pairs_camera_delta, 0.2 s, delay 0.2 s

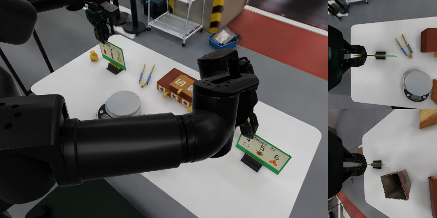R 298 91 808, 36 82 44, 68 -56 47, 2. L -286 -322 1134, 0 64 77, -64 59 -49, 2. Camera 805, 0 -65 -76

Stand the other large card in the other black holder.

R: position x=+0 y=+0 z=+0 rotation rx=+0.0 ry=+0.0 rz=+0.2 grip=-2 | L: position x=+0 y=+4 z=+4 rotation rx=-0.1 ry=+0.0 rz=+0.2 grip=-2
